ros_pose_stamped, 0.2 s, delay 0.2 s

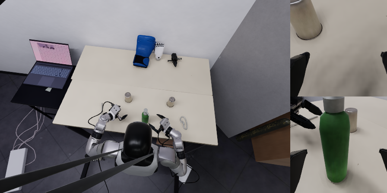R 230 -70 128, 55 82 -17, 83 -56 -1, 82. L 291 159 72, 64 -56 -52, -67 -74 -4, 82. Camera -96 -24 1053, 47 3 -88, 11 -99 2
right_pose: {position: {x: 0.2303, y: -0.0696, z: 0.1282}, orientation: {x: -0.676, y: -0.357, z: -0.566, w: 0.307}}
right_gripper: {position: 0.0818}
left_pose: {position: {x: 0.2909, y: 0.1592, z: 0.0725}, orientation: {x: 0.810, y: -0.324, z: 0.461, w: 0.162}}
left_gripper: {position: 0.0818}

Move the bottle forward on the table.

right_pose: {position: {x: 0.2233, y: -0.0618, z: 0.1295}, orientation: {x: -0.668, y: -0.361, z: -0.566, w: 0.321}}
